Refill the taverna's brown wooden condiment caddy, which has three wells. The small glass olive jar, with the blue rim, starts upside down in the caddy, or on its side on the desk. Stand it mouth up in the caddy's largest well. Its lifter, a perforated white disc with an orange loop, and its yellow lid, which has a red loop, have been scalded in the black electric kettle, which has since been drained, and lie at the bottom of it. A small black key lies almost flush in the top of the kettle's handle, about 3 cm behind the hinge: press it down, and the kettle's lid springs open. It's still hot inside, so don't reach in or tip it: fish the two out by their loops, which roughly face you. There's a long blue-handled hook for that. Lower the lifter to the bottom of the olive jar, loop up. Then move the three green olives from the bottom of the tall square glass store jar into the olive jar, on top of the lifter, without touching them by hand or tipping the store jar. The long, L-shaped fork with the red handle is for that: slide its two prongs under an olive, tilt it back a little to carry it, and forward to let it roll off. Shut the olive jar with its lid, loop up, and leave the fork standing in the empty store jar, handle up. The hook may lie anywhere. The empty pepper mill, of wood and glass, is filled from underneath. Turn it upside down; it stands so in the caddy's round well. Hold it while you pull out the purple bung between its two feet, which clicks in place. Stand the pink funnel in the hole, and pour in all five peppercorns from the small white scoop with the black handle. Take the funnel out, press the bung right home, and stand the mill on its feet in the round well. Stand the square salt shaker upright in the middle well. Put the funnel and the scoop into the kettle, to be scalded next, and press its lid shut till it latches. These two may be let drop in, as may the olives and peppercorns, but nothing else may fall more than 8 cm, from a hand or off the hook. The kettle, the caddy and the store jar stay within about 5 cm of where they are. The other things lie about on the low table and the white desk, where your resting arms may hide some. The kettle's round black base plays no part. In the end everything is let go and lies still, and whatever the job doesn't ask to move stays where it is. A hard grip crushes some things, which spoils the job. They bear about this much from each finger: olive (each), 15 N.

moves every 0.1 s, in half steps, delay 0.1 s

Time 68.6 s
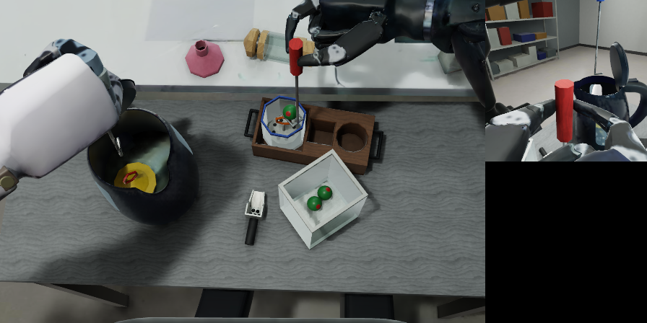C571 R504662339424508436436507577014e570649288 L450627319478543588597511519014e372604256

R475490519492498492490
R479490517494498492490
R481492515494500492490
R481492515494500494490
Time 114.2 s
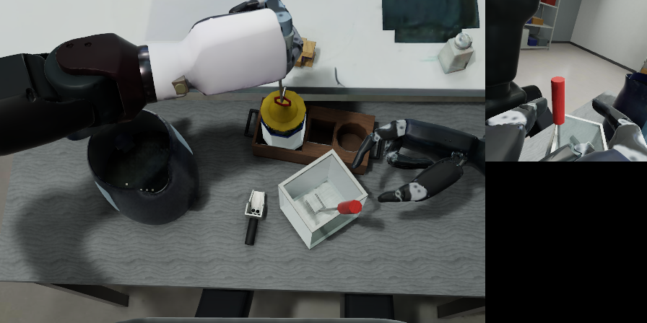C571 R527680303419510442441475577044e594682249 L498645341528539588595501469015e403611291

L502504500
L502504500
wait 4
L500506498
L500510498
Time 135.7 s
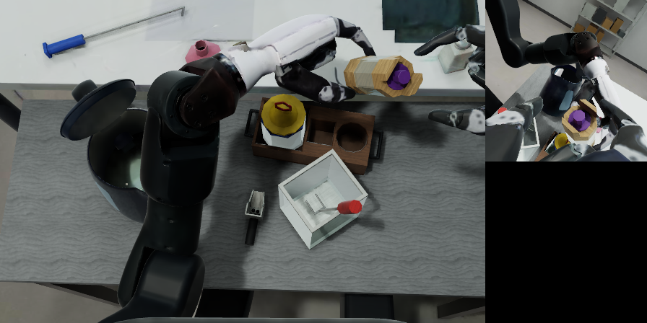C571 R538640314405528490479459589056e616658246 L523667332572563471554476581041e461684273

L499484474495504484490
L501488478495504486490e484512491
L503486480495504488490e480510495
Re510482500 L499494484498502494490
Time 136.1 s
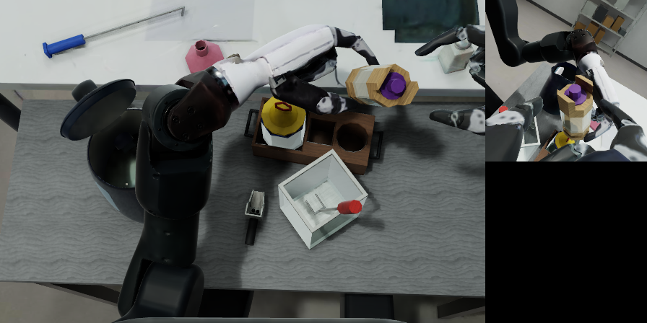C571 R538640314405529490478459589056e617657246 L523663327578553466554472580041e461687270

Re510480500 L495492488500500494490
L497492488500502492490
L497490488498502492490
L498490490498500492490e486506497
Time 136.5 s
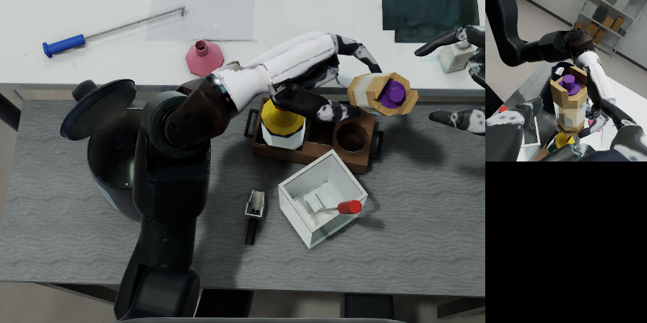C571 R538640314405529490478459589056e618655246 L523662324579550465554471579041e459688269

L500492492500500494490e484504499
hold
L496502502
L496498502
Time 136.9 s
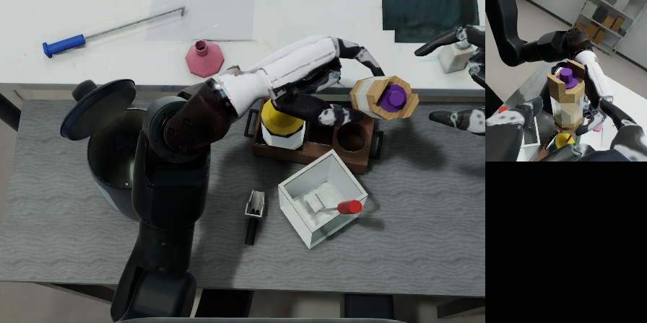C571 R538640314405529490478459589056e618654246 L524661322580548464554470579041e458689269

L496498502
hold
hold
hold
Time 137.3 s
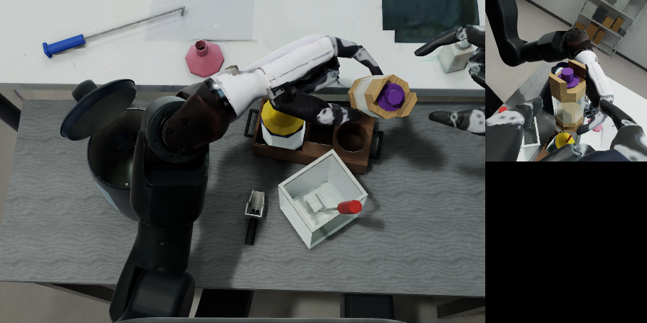C571 R538640314405529490478459589056e618654246 L523661323580547464553469579041e458689269

hold
R484510501
R470518501502498500500
R464522500
R472514497
R476510497
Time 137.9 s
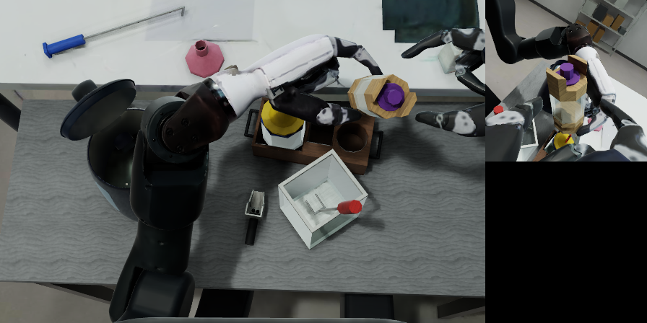C571 R535642315405529490478458588056e617656247 L523661323580547464553469579041e458689269

R478510499e494500510
R478512499e494498510
R480510497
R482506499
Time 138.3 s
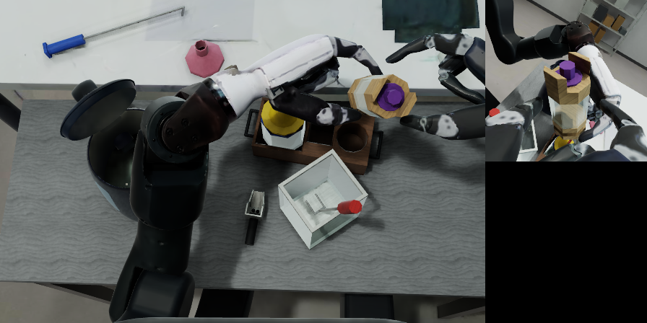C571 R532645316405529490479459589056e616657249 L523661323580547464553469579041e458689269

R480508497
R480510497
R486506499
R490504498
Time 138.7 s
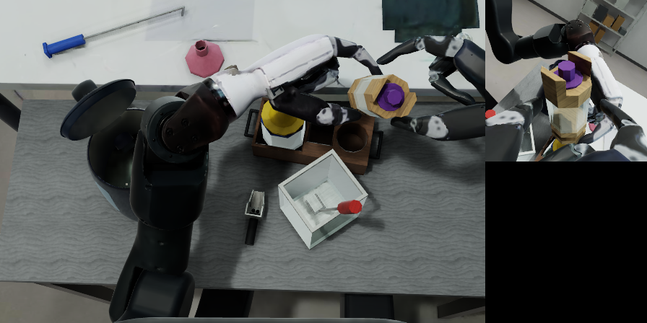C571 R529646316405529490478458588057e615658250 L523661323580547464553469579041e458689269

R494502498e502494504
R496502498e502494504
R496500498
hold
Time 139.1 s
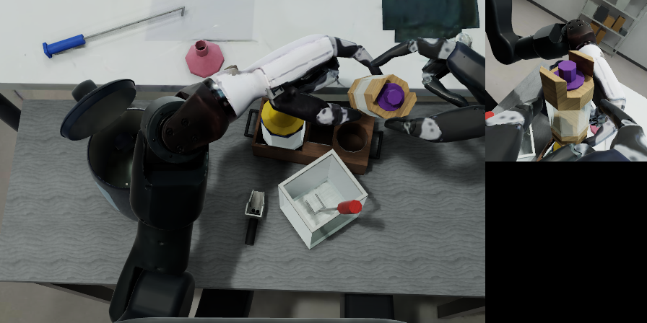C571 R528647316405529490478459588057e614658250 L523661323580547464553469579041e458689269

hold
R498500498500500498460
R498500498500500498460
R500500498500500498461
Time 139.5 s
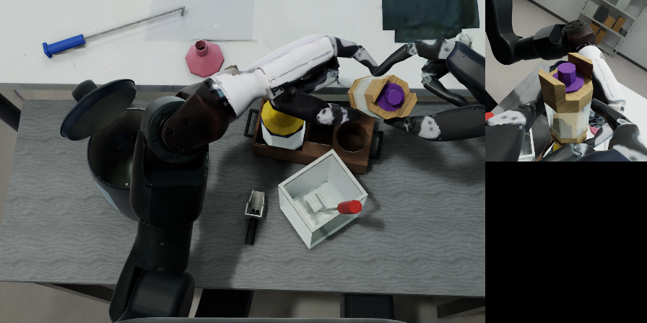C571 R528646315405529490478458588041e614658250 L523661323581547464553469579041e458689269

R500500500500500500464
R500500500500500500464
R500500500500500500464
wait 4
L502500500500500500527
L502500500500502500527
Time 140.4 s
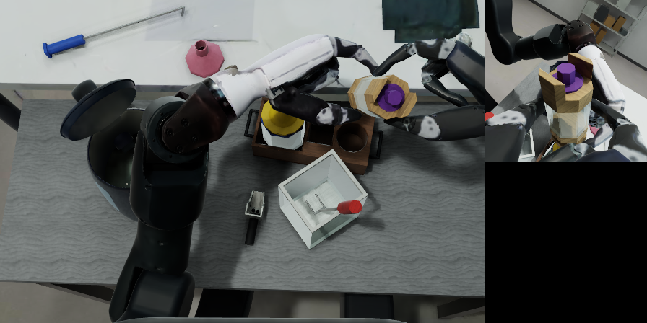C571 R528646315405529490478458588041e614658250 L523660323581547464553469579041e458689269

L500500498500502500520
L500500498500500500505
hold
hold
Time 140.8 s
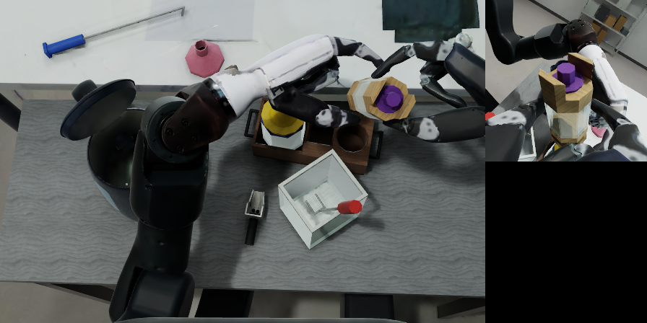C571 R527647315405529489477459588041e614658250 L523660323581547464553469579058e457689269

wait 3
L475498517
L449498532
L451500532
R500528510494508500490 L445496517508500510500
R501556520486516499490 L436490501517506517500
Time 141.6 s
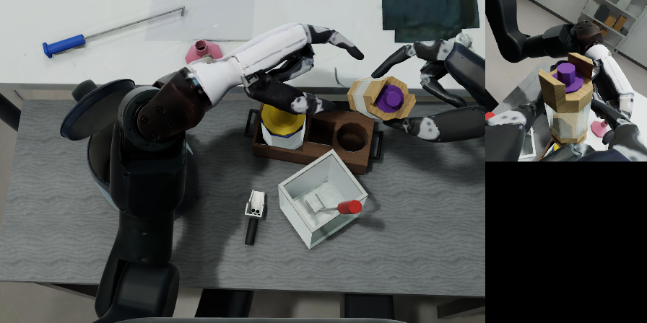C571 R528647316405529490478459589041e614658250 L516661327581547464553470580058e452688271

R501554516486514499490 L448492502517504515500e431484521
R497560512482514501490 L454490500517500515500e429482519
R499568520480518503490e492516496 L455494490517502521500
R497578522478520503490e490516498 L451492486519504523500
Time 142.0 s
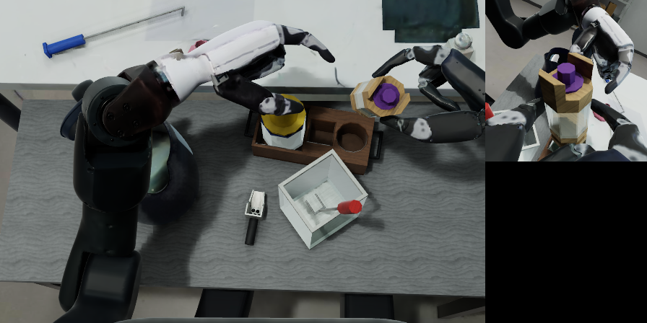C571 R528656319404530498488467594041e613661249 L506659326574559468558468575058e441685275

R497580522478518501490 L452494492517504523500
R499578526478520501490 L452498498517504525500e425464520
R499578526478522501490 L454498504515504525500e417456522
R497582522478522501490 L451504518513500529500
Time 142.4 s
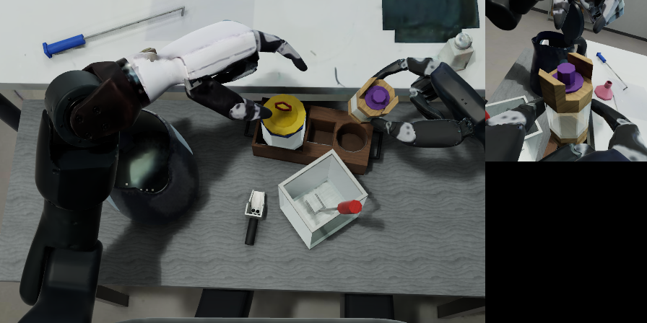C571 R528670324405530507501479598041e610665249 L497659325563572472565470570058e430680278

R495582522478522501490e480516511 L455508526509500530500
R495582522478520503490e483508517 L459508528507502530500
R497578524480518501490 L463512530507500530500e445438525
R497564528484518501490 L467510530507500528500e445434523
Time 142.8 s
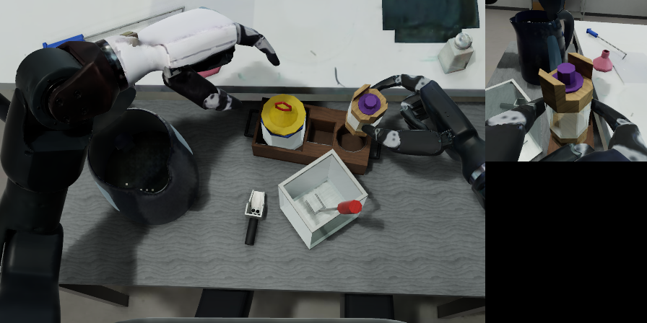C571 R529685328407532517515494599041e607668250 L490660328549584476571478567058e420672282

R493560522484516501490 L469512529505498528500
R493548512488510501490e487498521 L481506521505498518500
R494542506492506502490e495490520 L491506512507500516500
R498534506 L492510510505500518500e479460513
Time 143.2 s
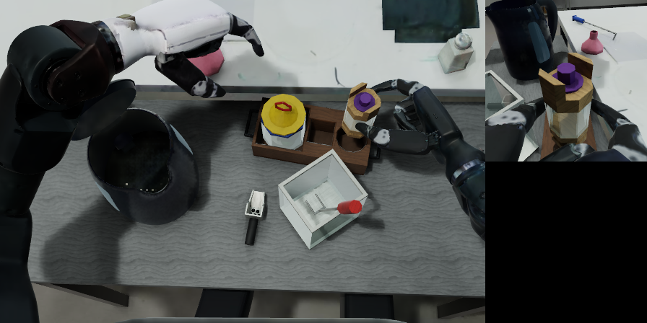C571 R528694331408532523525502597041e603671252 L485662333537590479572486568058e414664285

R507526512500504498490 L494510508505500518500e477456513
R502524508 L492506510507500516500
R498522504e497494512 L494502508505500512500
R496520502498502500490e497492512 L498502506502500510500
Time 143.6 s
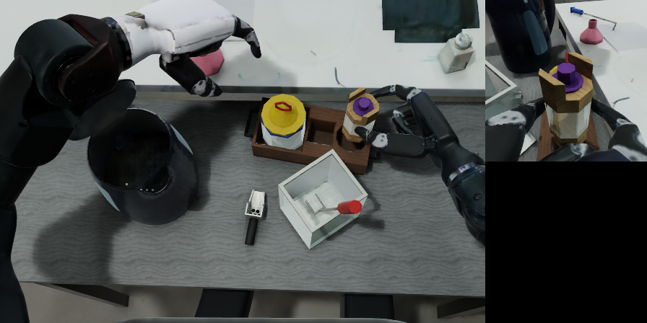C571 R528700332408533523526504597041e603671254 L484664334527595482574492567058e411658287

R500516504 L496502506502500508500
R502504508 L498506506505498514500e492472508
R502500506 L500512506507498520500e495466512
L500510506509500522500
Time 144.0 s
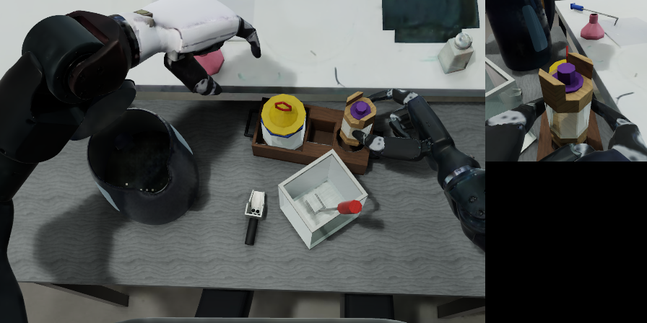C571 R528702332409534523526505596041e602670255 L484666335519597484574497567058e411655288

Re502488510 L502500504507502512500
Re502490510
R500498504
R504500504
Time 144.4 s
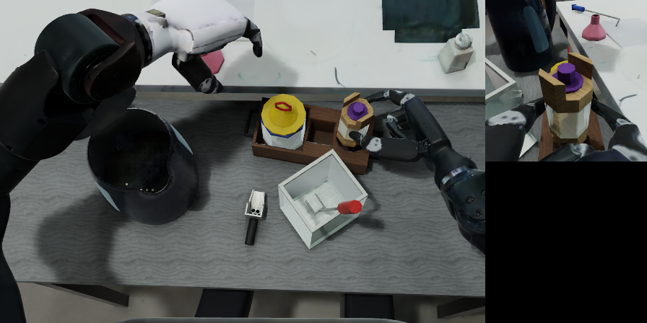C571 R527702332408533523526505597041e602669256 L485666336513598487574499567058e411652290

hold
hold
hold
hold
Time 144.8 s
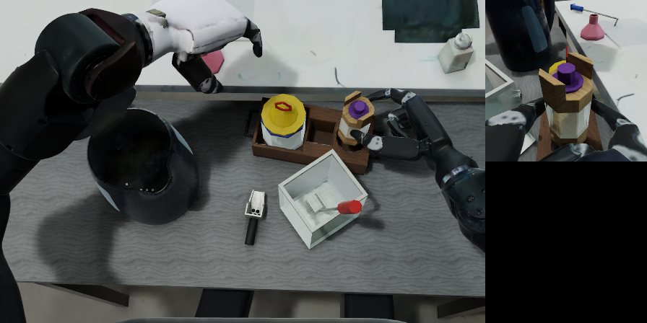C571 R527702332409533523526505596041e602669256 L485666336513598487575499567058e411652290

hold
R502504498
R502508498
R502512498
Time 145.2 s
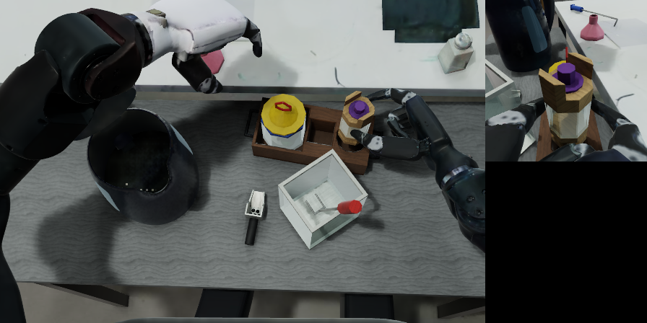C571 R527702332409533523526504596041e602669256 L485666336512598487574499567058e411652290

R500514496
R498514496
R496516494e498496504
R496516494e498496506
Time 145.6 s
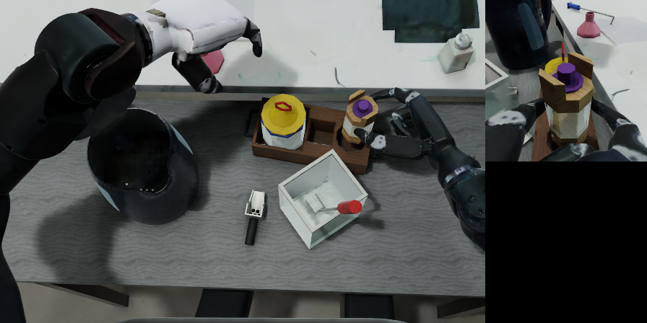C571 R529704333409533525527504596041e602669256 L484666336512598487574499567058e411652290

R496512496
R498508500
R496510500
R496516498
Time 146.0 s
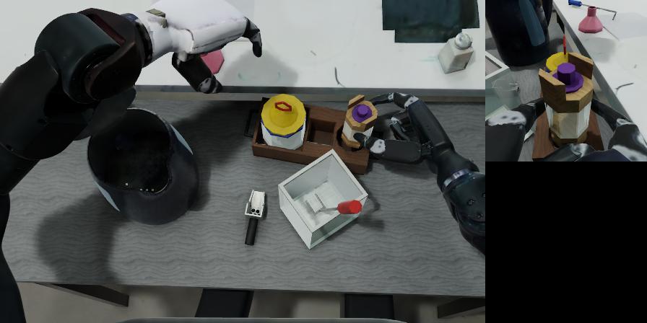C571 R529706332409534524527504596041e602669256 L484666336512598487574499567058e411652290

R494520496
R492520492
R494522492
R496526492
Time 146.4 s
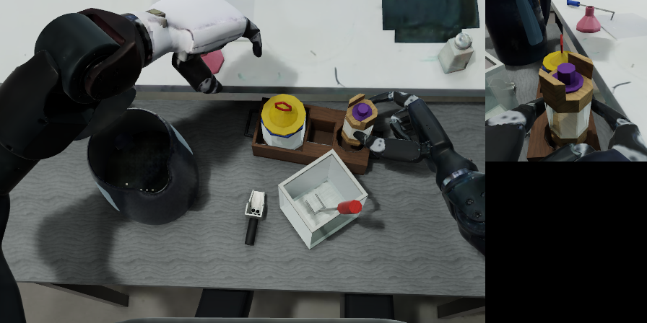C571 R529707333409533525527503596041e601670256 L484666336512598487574499567058e411652290

R498528494
R498530494
R500536494494500496490
R502538492494500496490
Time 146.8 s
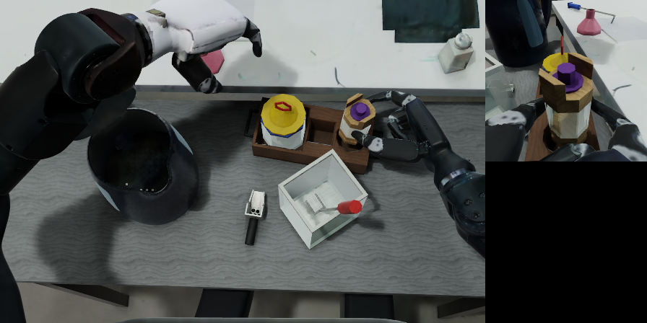C571 R528707334408531525526502596041e600671256 L484666336512598487574499567058e411652290

R502542490492502496490
R501548488492502494490
R500500500500500500490
hold
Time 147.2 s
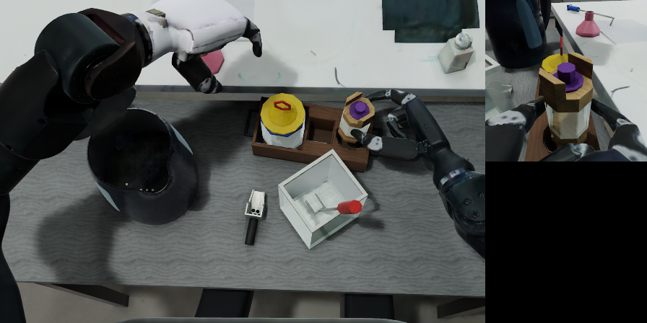C571 R528707334408529525527501596041e600671256 L484666336512598487574499567058e411652290

R500506498
R498510496
R498504494
R498500494
R496502492494500498490
R496502490494500496490
R495502488492498496490
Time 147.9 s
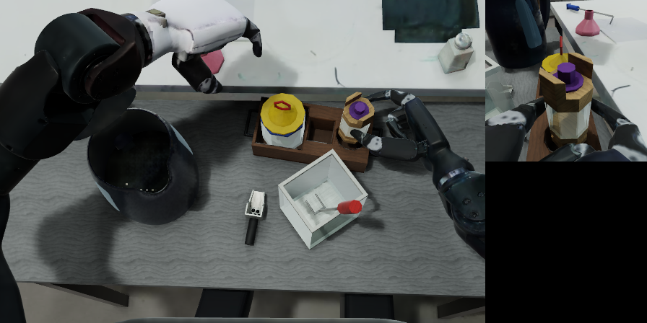C571 R528707334408531525527503596041e600671256 L484666336512598487574499567058e411652290

R495500488492498496490
R494500490
R494502494
R494502494
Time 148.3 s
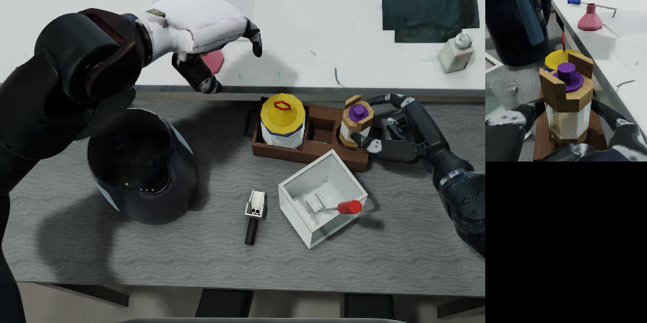C571 R528708333409533524527506596041e601670257 L484666336512598487574499567058e411652290

R494502494
R494502494
R494502494
R494502494
R494500496
R496500496
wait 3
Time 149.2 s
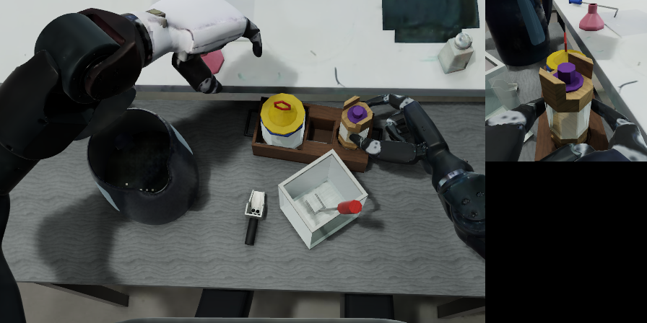C571 R528708332409533523527506596041e601670257 L484666336512598487574499567058e411652290

hold
R500506500
R500510500
R502512502
R502514502
R502516500
R502520500
R502522500
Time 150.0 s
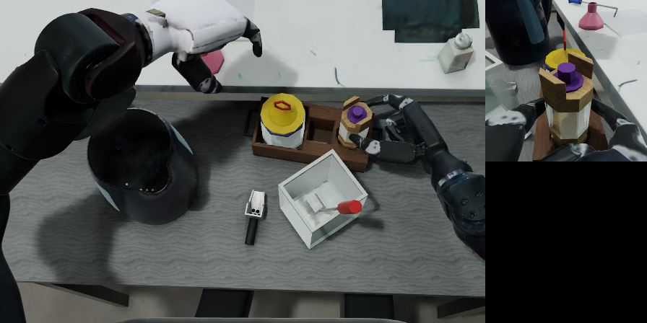C571 R528709333409533524527505596041e600671257 L484666336512598487574499567058e411652290

R502522500
R502518500
R502518500
R502518500
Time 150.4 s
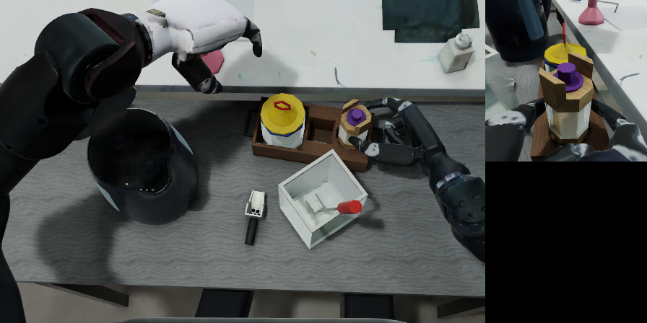C571 R528711333409533524527505596041e599672256 L484666336512598487574499567058e411652290

R504516500
R504518500
R502520500
R502518500
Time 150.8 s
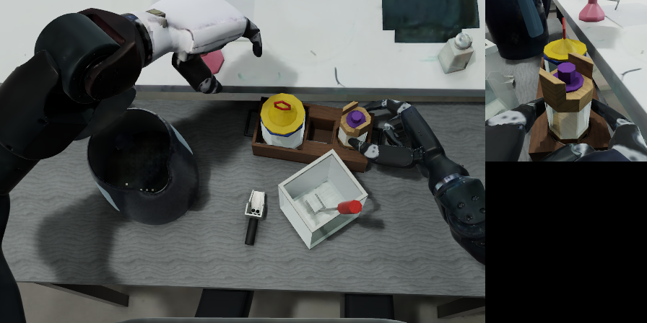C571 R528713333409533524527505596041e598673256 L484666336512598487574499567058e411652290

R502518498
R504518500
R504518500
R502512500
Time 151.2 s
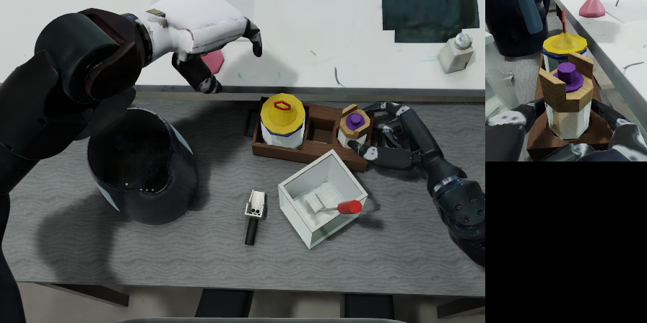C571 R528716333409533524527505596041e597674256 L484666336512598487574499567058e411652290

R502508500
R504506500
R502506500
R504506500
R502506498
R502504500
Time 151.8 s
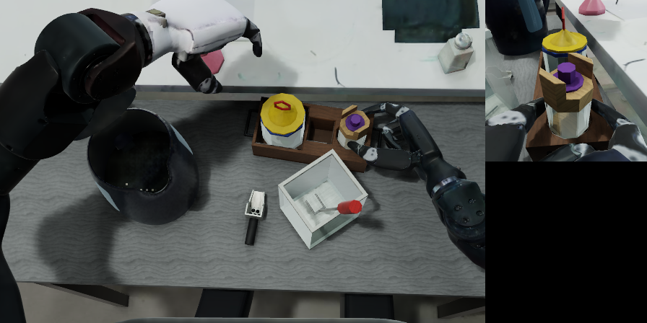C571 R528716333409533524527505596041e597674256 L484666336512598487574499567058e411652290

R502504500
R502504500
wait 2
L524518499500502500467
L548536498500506498467
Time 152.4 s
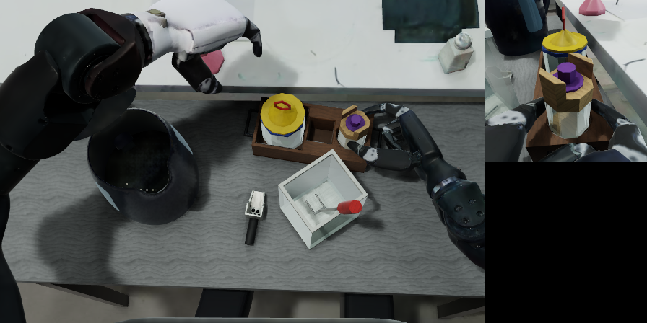C571 R528717333409533524527505596041e597675256 L484666336512598487574499567058e411652290

L544532496498506498485
L548536494496508498500
L556542497498508498500
L564546497498510498500
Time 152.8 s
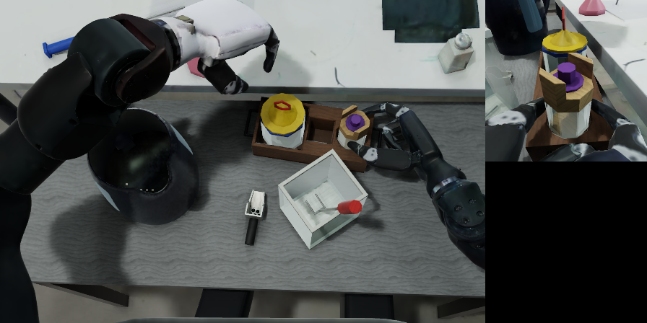C571 R528717333409533524527505596041e597675256 L492672336512598487576499565028e417655291

L568552493498512498500
L568550495498510498500
L566550495496508498500
L568550493496510500500
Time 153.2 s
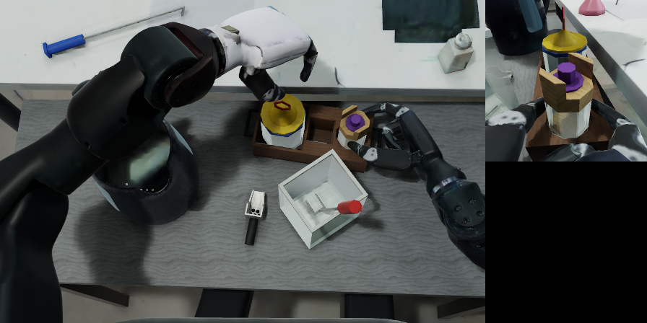C571 R528717333409533524527505596041e597675256 L504680336512598486580499560028e426659292

L568550495498510500500
L568550495498510498500
L564546493498510498500
L554542495498508498500
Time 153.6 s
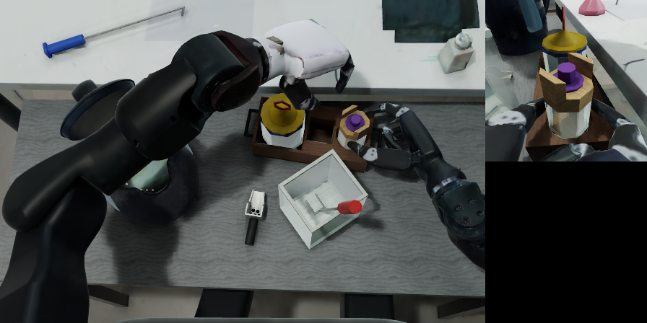C571 R528717333409533524527505596041e597675256 L516689336512598484584499555028e435662292

L546536496498506498500
L538530496498506500500
L524518495
L516518497e518514493
